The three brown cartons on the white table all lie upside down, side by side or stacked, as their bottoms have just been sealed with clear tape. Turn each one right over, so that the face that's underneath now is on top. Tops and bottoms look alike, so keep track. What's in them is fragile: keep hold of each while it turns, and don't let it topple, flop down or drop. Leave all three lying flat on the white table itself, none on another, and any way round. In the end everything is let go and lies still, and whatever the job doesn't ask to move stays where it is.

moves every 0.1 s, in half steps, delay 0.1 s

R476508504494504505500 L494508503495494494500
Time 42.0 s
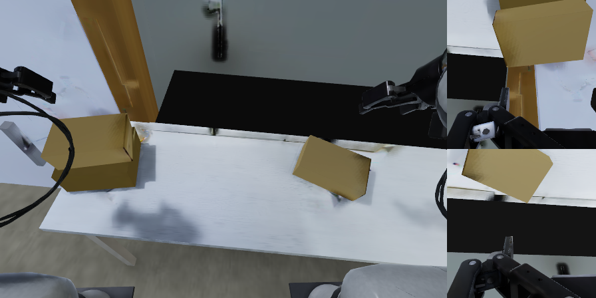C553 R590584342497589546400499497087e580535193 L411581338500588548400500499088e426536189

R453516509489510509500 L486516505491488489500
R431520513483512512500 L481522510486486483500
R431518515483514512500 L481520512484484484500
R437516513485512512500 L485518510486486483500
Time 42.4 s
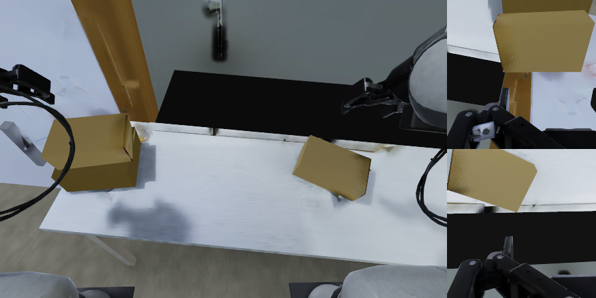C553 R578588344494593537401491506087e580530199 L408585340504591541401510488088e426531194

R437516513485512512500 L485518508486486485500
R435518511483514514500 L483520508486484483500
R435516513485512512500 L483520508486484485500
R435518515485512512500 L483518510488486483500
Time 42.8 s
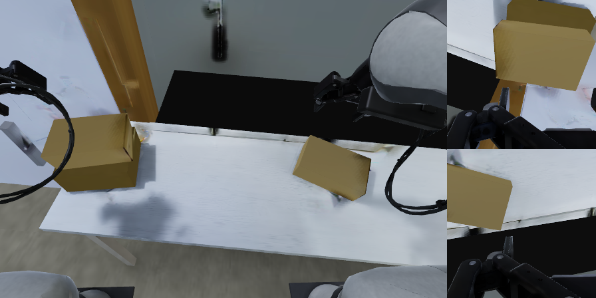C553 R565592346488595528403483516087e580523208 L405589341511594532405519476088e425524202

R435518513483514512500 L483520508486484483500
R435518513483512512500 L483518508486486483500
R435516515485512512500 L485520512486486485500
R433518511485512514500 L485520512488484483500
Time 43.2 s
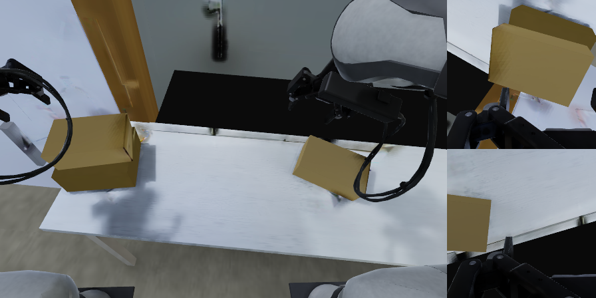C553 R552596348482597518407477528087e580517218 L401593343518595525411527463088e424519211

R435518511485512512500 L483520510488486483500
R437518513485512512500 L483518510486486483500
R435518515485514512500 L483518510484484484500
R435518513485512512500 L485518510486486485500
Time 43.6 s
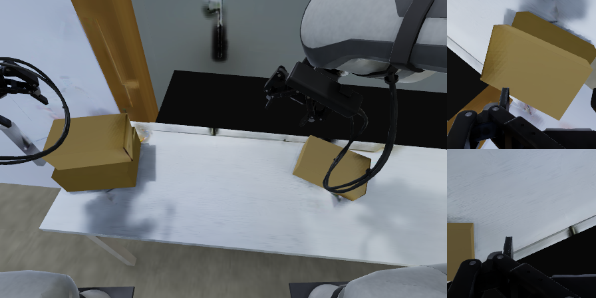C553 R539600350475596509412473540087e579513228 L398598344527594518420533450088e422515220

R435518515485512512500 L485518510488486485500
R433518515483514514500 L485518510488484483500
R435518515485512514500 L485518510486486483500
R435518515485512514500 L485520512486486483500
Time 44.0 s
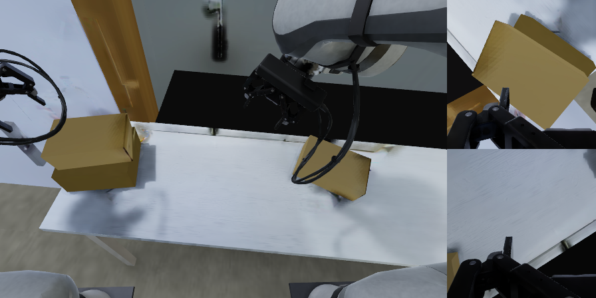C553 R525604353467594501419471551087e577511240 L394602346536592513430536438088e420512230

R433518513485514512500 L485518512486484483500
R435518513485512512500 L485518510488486483500
R433518515487512511500 L485518510488486483500
R435518515485514514500 L483520512486484483500
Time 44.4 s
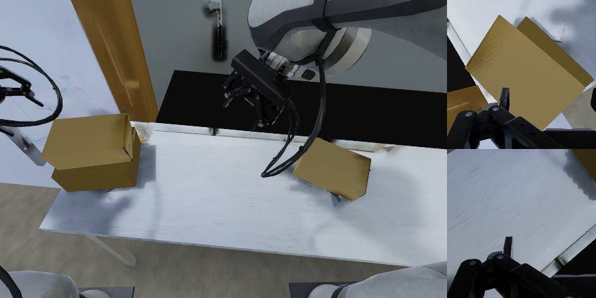C553 R512608355458591494427470561087e575510251 L391606347545589510442537427088e417510241

R435518515485512512500 L483520512486486485500
R435520515485512512500 L485518512486486483500
R433518515485514514500 L485516512486484483500
R435516513485512514500 L483518510488486483500
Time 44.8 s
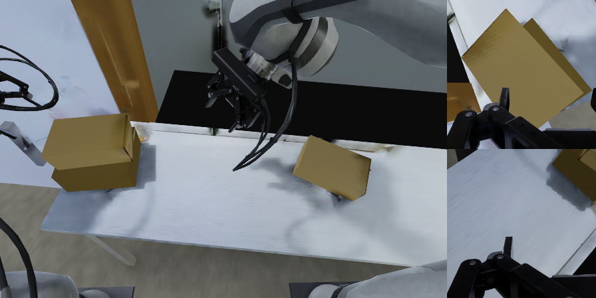C553 R499612357450586489436472571087e572510261 L387611349554584507456535417088e415510252

R435518515485512514500 L483518512488486483500
R433518517485514514500 L483518512488484483500
R435518515487512511500 L481518510488486485500
R435518513485512512500 L485518510486486483500
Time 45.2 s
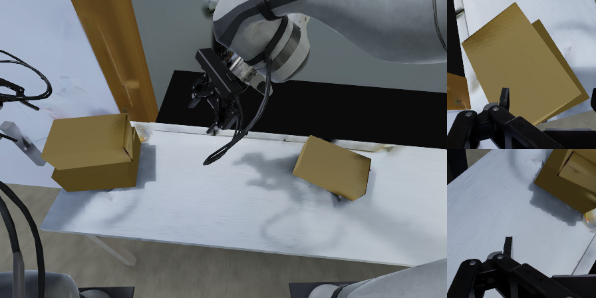C553 R486616360441579485445474580087e569512272 L384615351563578506469532410088e413512264

R433516515483514514500 L483518512486484483500
R435520515485512514500 L481518512488484483500
R435520515487512511500 L485518512488484483500
R431516515485514512500 L483518510486484483500
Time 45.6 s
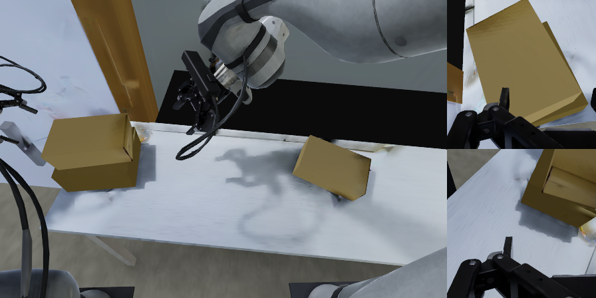C553 R473620362433572482455480587087e565516281 L381619352571570507484526405088e411515275

R435516515485514512500 L483518512488486485500
R435520515485512512500 L483518512488486485500
R433518515485514514500 L483516512486484483500
R435516515487514513500 L481518510488486483500
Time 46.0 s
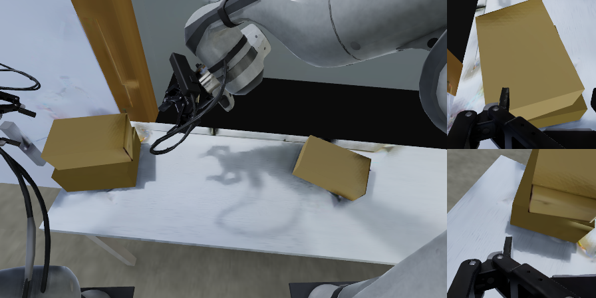C553 R459623365425563481465487593087e561521290 L377623354577563509497517401088e407520285

R437520515487514513500 L481518512488486483500
R441516514487512511500 L485516512488486485500
R445514516487510511500 L487514509489488487500
R459512510491508507500 L491510509493492491500
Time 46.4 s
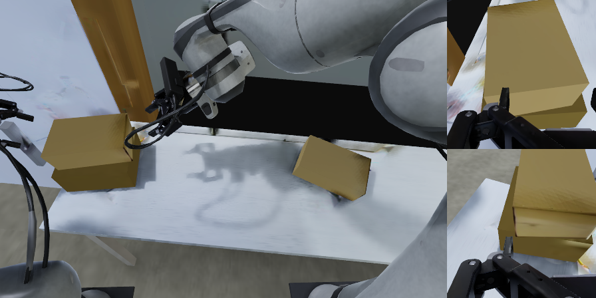C553 R447627367418555482475494596087e558526297 L374627356583555512509508401088e402526292

R469506509495506507500 L493508509495492492500
R473506507494506505500 L493506507495492492500
R475506507494506505500 L492506505495494492500
R481508506496504502500 L494506505495496494500
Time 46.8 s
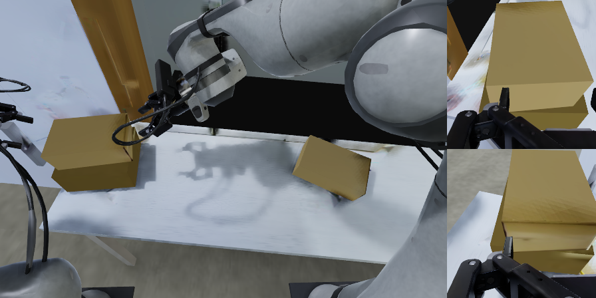C553 R442629368416551483479497598087e556529301 L373628356585551514514504401088e400528294

R482504504496504502500 L497506506496496496500
R482502504 L498504504498496496500
R484506506498504504500 L496504504498498496500
R484504506496504504500 L494504503497498494500
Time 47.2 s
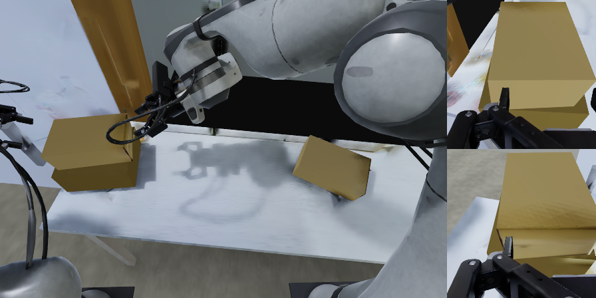C553 R439629369415550484481499598087e554531302 L372629357585550515517501401088e399530296

R488504503 L496504504
R492502503 L498502504
R496500502
hold
